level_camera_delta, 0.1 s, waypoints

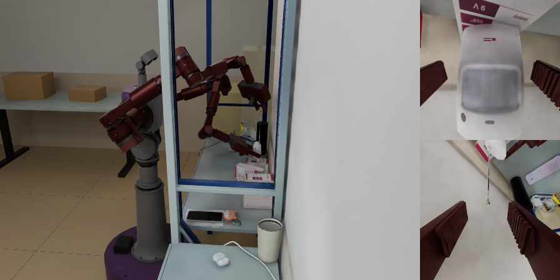R 265 507 1864, 39 86 32, -66 1 75, 42. L 252 758 1879, 88 47 10, -12 2 99, 92. Camera 854, 0 34 94, 100 0 0

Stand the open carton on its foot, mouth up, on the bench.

R499501500500500501503 L501500500500500501501
